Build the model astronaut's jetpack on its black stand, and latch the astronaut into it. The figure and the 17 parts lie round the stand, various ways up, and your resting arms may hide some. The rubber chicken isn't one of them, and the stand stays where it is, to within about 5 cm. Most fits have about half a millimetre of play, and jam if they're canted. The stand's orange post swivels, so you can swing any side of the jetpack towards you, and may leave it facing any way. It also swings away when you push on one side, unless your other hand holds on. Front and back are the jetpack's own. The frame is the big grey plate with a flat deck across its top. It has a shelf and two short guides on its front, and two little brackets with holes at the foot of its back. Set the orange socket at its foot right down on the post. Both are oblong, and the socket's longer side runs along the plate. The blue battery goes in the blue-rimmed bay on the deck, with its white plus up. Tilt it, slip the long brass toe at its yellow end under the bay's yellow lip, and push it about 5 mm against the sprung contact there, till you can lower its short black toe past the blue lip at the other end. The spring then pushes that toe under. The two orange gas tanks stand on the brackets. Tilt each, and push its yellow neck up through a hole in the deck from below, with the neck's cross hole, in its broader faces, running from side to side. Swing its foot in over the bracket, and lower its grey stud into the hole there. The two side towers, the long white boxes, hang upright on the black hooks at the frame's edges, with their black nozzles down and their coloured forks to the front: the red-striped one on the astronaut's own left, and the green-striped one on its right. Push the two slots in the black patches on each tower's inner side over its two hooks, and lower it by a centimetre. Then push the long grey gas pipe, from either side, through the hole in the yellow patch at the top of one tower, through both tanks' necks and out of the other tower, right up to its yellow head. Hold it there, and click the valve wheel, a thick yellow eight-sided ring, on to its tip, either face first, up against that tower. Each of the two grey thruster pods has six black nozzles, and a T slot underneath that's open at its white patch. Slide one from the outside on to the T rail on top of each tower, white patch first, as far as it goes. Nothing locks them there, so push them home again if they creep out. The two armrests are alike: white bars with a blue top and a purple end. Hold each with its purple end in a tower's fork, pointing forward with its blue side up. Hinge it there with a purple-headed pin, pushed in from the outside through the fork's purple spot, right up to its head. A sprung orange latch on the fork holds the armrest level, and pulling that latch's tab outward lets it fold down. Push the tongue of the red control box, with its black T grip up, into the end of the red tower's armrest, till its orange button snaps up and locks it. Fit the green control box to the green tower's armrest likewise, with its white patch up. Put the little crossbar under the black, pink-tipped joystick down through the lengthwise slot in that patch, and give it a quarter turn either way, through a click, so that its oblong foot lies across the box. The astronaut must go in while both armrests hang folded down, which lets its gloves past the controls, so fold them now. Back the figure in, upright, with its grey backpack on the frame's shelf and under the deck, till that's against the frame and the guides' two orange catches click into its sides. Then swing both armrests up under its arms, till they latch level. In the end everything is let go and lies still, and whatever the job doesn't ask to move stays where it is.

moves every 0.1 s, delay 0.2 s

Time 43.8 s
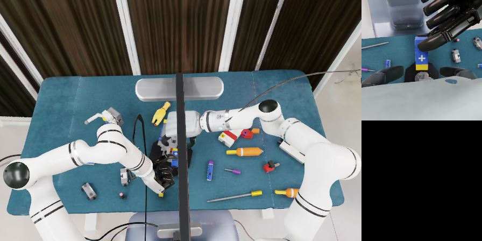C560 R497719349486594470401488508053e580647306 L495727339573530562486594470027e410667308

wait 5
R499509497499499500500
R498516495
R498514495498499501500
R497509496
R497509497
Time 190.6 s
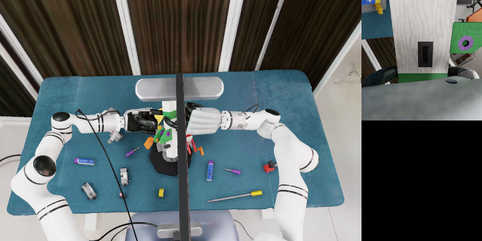C560 R495701367421548538439446442065e578685325 L485710367580452464559555559085e410680312

R499498499
hold
hold
hold
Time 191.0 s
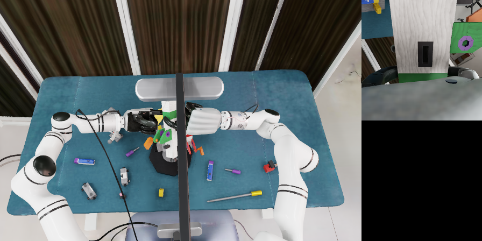C560 R495701366420547538440445442065e578685325 L485710367580453464559555559085e410679312

L506496495501502500500
L511494492502503500500
L510493493
L508495495
L508495496
L508494496
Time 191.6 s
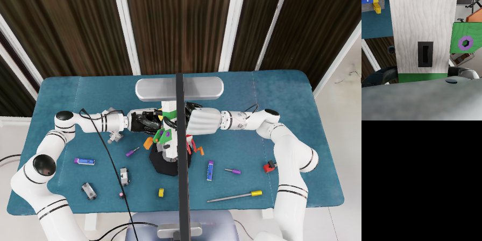C560 R495701366420547538440445441065e578685326 L488709365579454460561554558085e410677312

L504496498
L503496498
L505496497
L506495496
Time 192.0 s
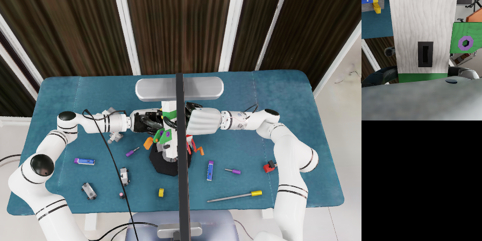C560 R495701366420547538440445441065e578685326 L491707364579454461561554558085e410675311

L506495497
L504496498
L502497499500500500460
L500499500500500500460
